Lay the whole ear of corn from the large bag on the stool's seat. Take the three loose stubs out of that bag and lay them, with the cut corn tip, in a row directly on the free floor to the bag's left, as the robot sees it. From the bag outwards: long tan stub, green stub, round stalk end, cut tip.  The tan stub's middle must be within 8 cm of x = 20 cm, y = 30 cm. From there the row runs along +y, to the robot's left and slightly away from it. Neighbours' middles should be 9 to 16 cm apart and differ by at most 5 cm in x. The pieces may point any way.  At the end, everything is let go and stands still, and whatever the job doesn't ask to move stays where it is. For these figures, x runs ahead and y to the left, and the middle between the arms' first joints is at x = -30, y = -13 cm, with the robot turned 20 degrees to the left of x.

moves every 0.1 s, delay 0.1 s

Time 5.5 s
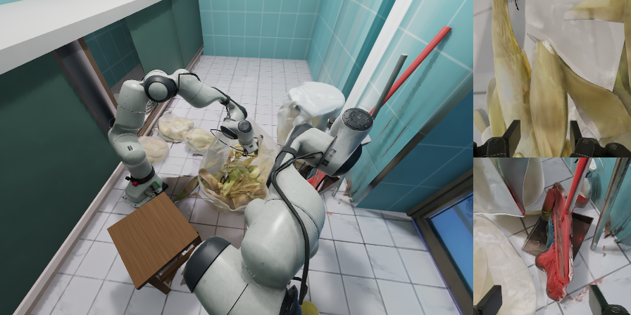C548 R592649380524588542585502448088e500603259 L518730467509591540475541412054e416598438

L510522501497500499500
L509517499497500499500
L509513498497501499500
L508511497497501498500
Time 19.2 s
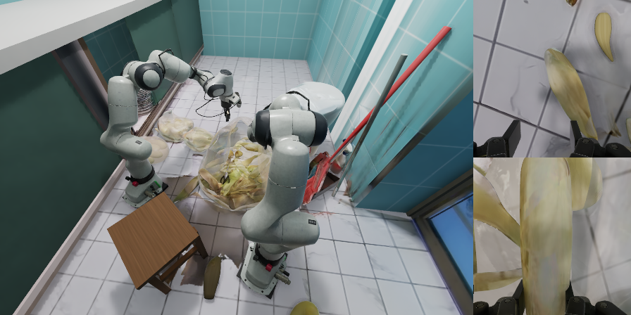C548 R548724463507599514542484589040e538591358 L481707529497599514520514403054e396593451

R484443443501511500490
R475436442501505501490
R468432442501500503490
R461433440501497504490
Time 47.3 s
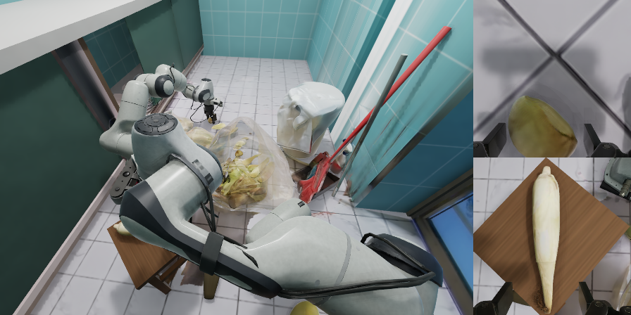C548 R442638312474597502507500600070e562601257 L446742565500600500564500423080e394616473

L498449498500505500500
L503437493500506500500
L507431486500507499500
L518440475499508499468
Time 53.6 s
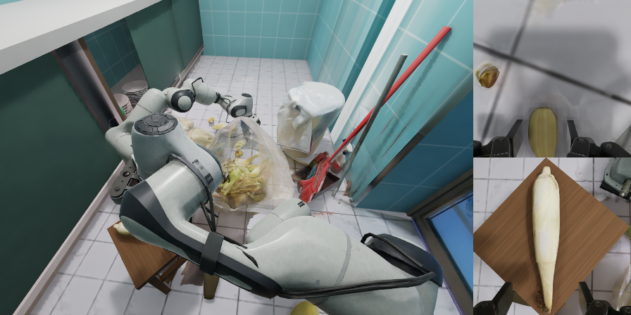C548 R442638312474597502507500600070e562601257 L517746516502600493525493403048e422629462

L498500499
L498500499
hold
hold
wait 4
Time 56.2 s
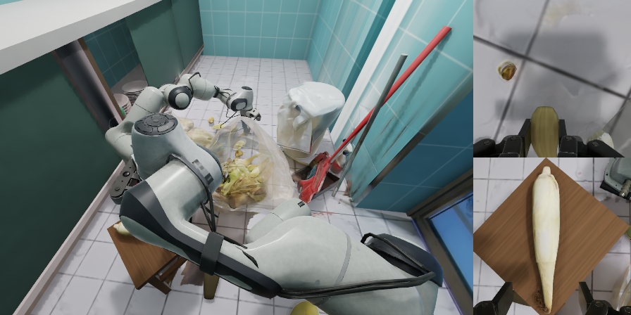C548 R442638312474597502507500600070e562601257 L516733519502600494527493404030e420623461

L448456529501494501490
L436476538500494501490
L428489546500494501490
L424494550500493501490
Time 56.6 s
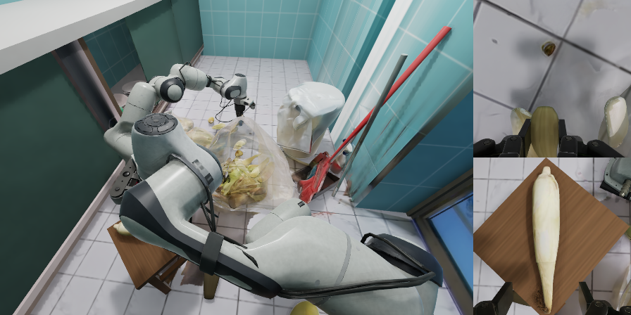C548 R442638312474597502507500600070e562601257 L503719529501600495533495406030e412613461

L425495552501493500490
L428493552501493500490
L430492552502493499490
L432492552502494499490
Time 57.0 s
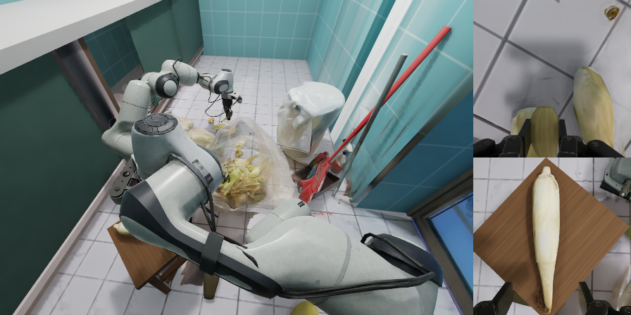C548 R442638312474597502507500600070e562601257 L480719546500600495540495408030e404611465

L433493552502494499490
L434495554502494500490
L436495556502493500490
L438497559503493499490
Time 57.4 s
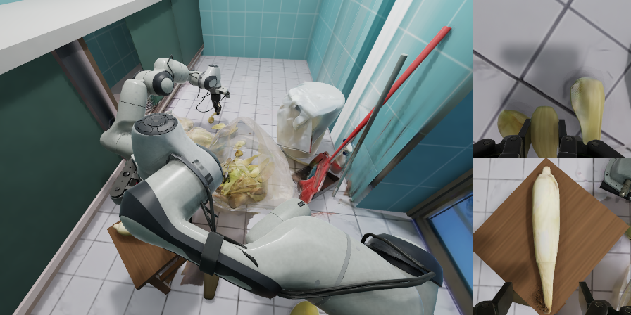C548 R442638312474597502507500600070e562601257 L458718562500600496546496411030e396611469

L440500561502493499490
L446513559501493499490
L453525556501493500490
L466543549501494500490
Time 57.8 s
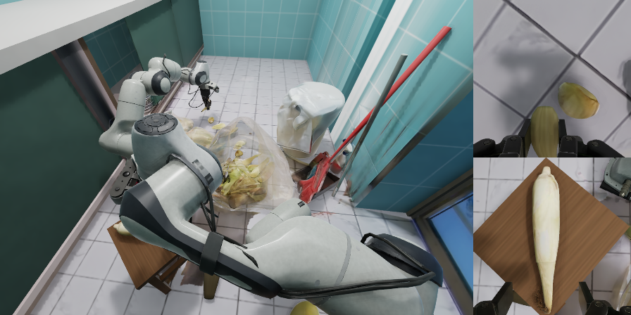C548 R442638312474597502507500600070e562601257 L438717578500600498553499415030e391614473

L477557542501494500490
L490562532501495499490
L497561527502495499490
L501548521502496499490
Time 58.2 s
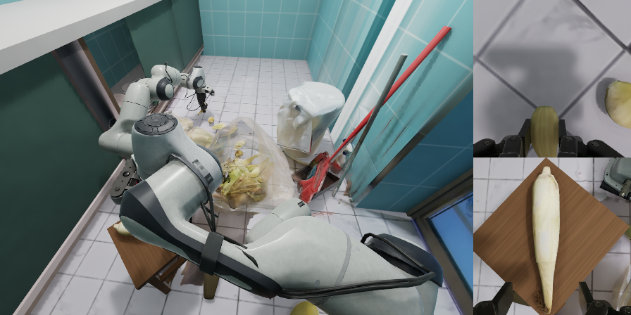C548 R442638312474597502507500600070e562601257 L429732586499600498557499418030e389626480

L502535517502497499490
L501522512503497499490
L500514508503497500490
L500507506503497500490
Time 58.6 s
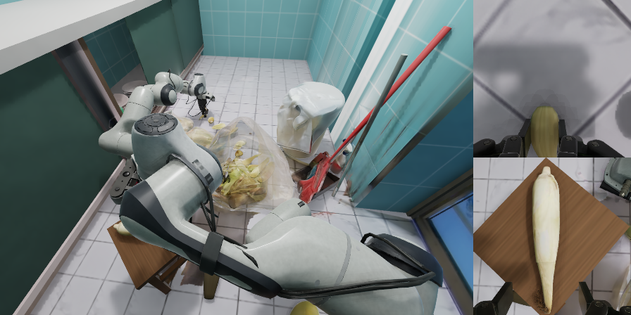C548 R442638312474597502507500600070e562601257 L429744588500600498558498419030e390635483

L499504505502497500490
L499502505502497500490
L499502504502497500490
L499502504502497500490
L499502504502497500490
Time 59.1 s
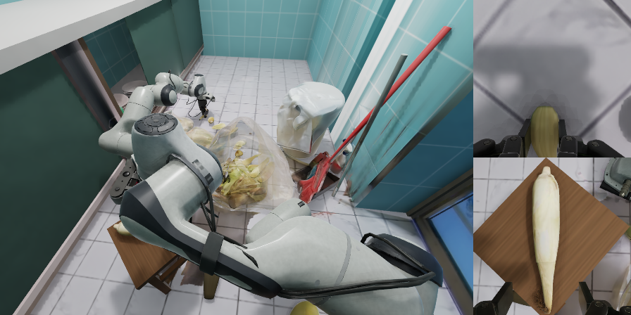C548 R442638312474597502507500600070e562601257 L430745589500600498558499419030e390636483

L498503502
L499502501
L499502500
hold
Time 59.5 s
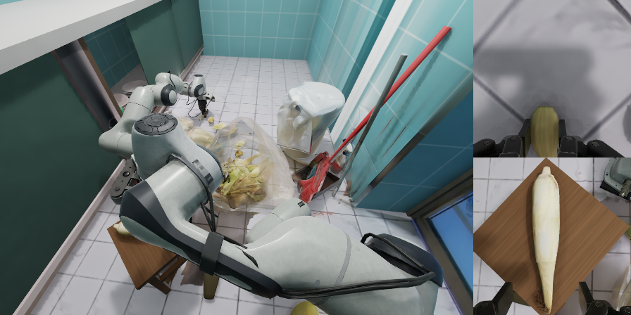C548 R442638312474597502507500600070e562601257 L429746590501600500560499420030e390636483

hold
hold
hold
L499499500500501501527
L500499500500501501527
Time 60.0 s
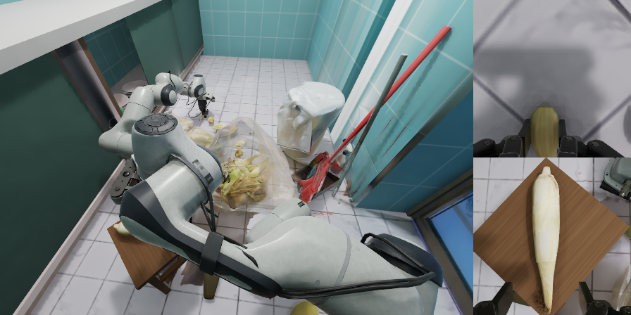C548 R442638312474597502507500600070e562601257 L429746590501600500560500420030e390636483

L499499500500501501527
L499499500500501501520
L499491500500500501509
L499484501
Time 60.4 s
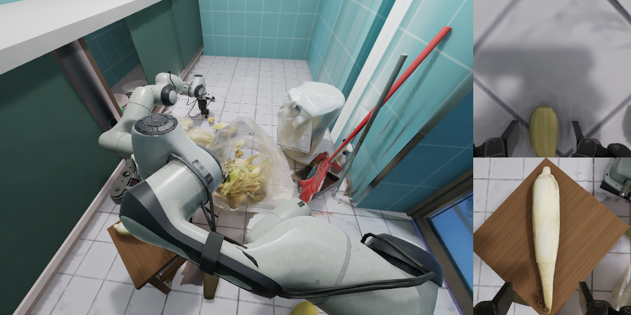C548 R442638312474597502507500600070e562601257 L430746590501600500560500420056e390636483

L499465500
L499447500
L501427493499499501500
L503414486
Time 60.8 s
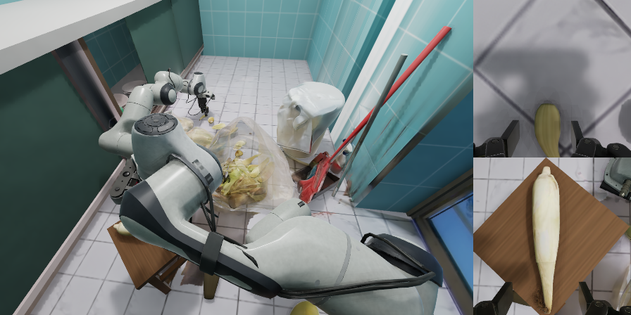C548 R442638312474597502507500600070e562601257 L430739591500600501560501420056e390632482

L508412472498498500500
L513416459498497500500
L519425444497497499500
L522433434497497499500
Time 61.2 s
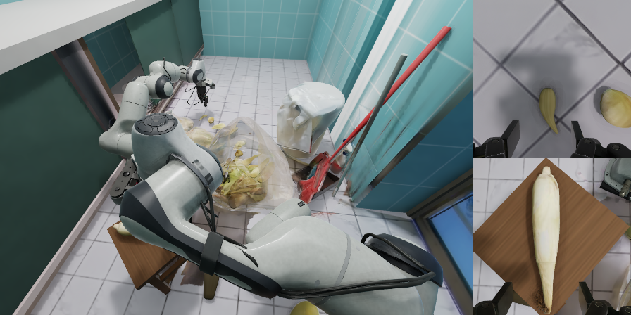C548 R442638312474597502507500600070e562601257 L432714588499600503561503421056e390619476

L522441432496498499500
L520447433497498499500
L514459444497498499500
L510469455497498499500
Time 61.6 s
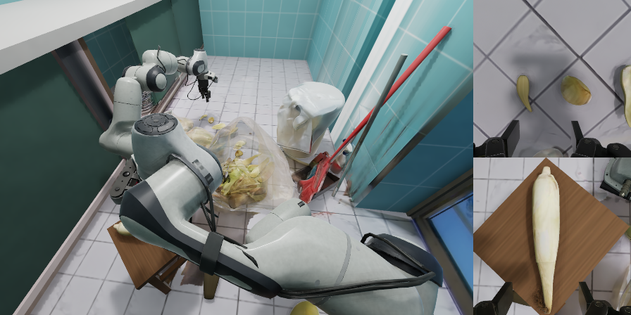C548 R442638312474597502507500600070e562601257 L440696574499600502563503422056e390604465

L505482469497499498500
L502492479497499498500
L501498486497499498500
L502499489497499498500
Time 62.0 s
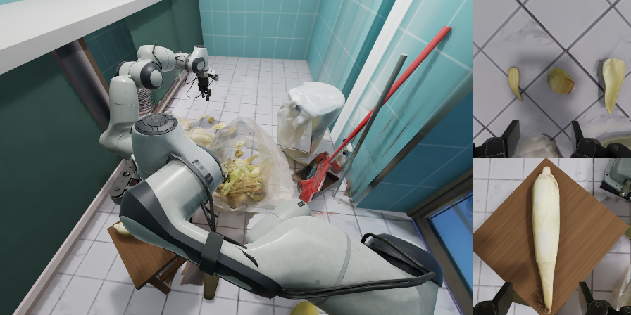C548 R442638312474597502507500600070e562601257 L441690566498600502563503423056e389597459

L503498491498499498500
L503496492498500498500
L502496493
L501496494
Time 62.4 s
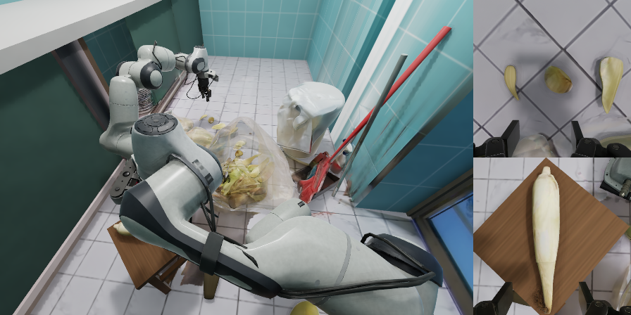C548 R442638312474597502507500600070e562601257 L441691565499600501564501423056e389597459

L500497495
L499498497
hold
hold
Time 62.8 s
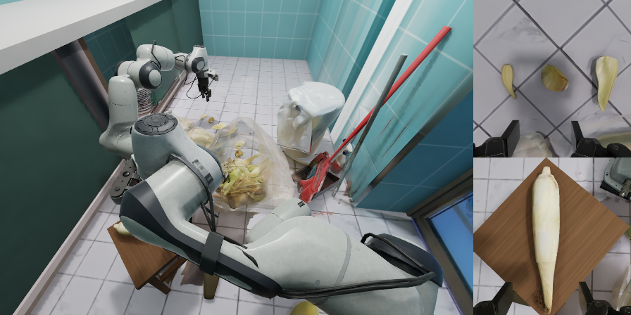C548 R442638312474597502507500600070e562601257 L441690564500600500564500423056e388596458

hold
hold
hold
hold
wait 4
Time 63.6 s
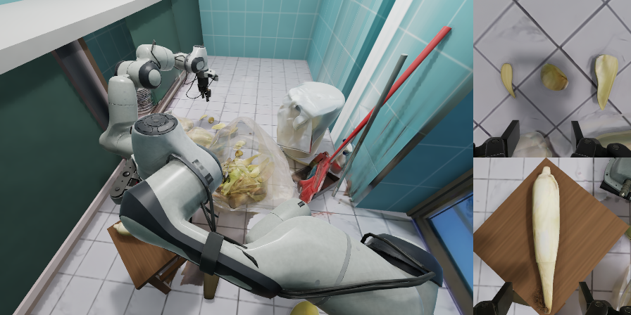C548 R442638312474597502507500600070e562601257 L441690564500600499564500423056e388596458

hold
hold
hold
hold
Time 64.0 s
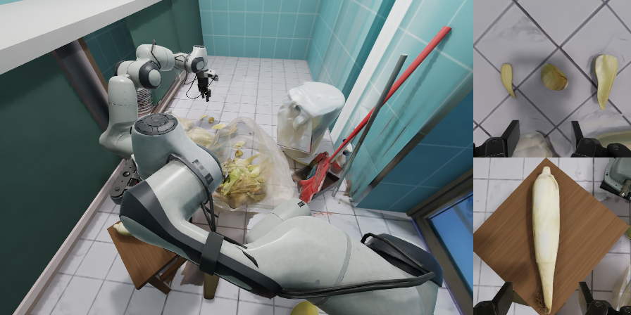C548 R442638312474597502507500600070e562601257 L441690564500600499564500423056e388596458

hold
hold
hold
hold
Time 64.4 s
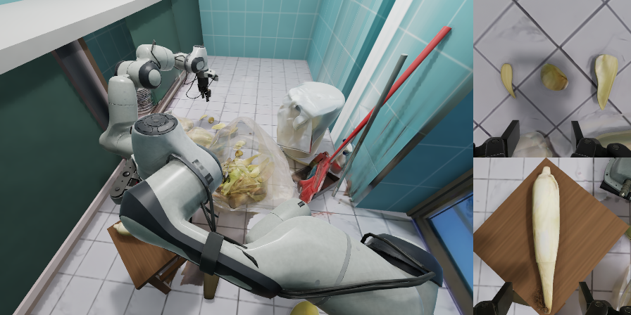C548 R442638312474597502507500600070e562601257 L441690564500600499564500423056e388596458

hold
hold
hold
hold
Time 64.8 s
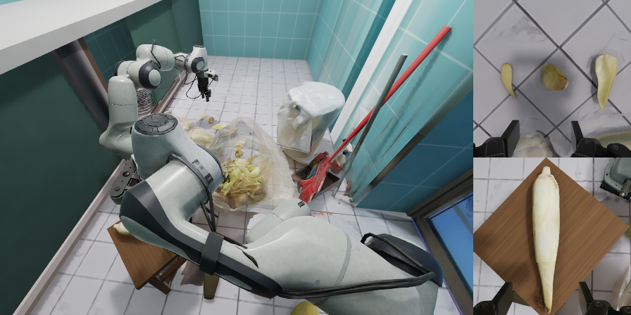C548 R442638312474597502507500600070e562601257 L441690564500600499564500423056e388596458

done
